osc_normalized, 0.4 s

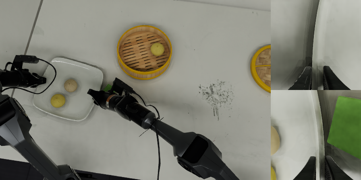R 326 273 23, 30 61 -74, -13 -74 -66, 8. L 368 502 22, 37 -43 -82, -15 -90 40, 10. Camera 5 78 1024, 35 5 -94, 14 -99 0

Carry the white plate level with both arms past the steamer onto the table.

[0.002, 0.002, -0.005, -0.007, 0.000, -0.002, 0.59, 0.002, 0.002, 0.006, -0.006, 0.000, -0.010, 0.49]
